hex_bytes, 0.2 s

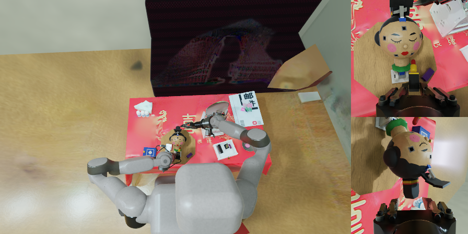R 38 1317 507, -79 60 12, -61 -79 -11, 51. L -4 1323 290, 28 91 30, 95 -23 -19, 22. Camera 1491, -2 91 41, 100 2 0

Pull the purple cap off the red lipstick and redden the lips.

8068F46FC8AD7898859877AA7FA8757CD852907E80
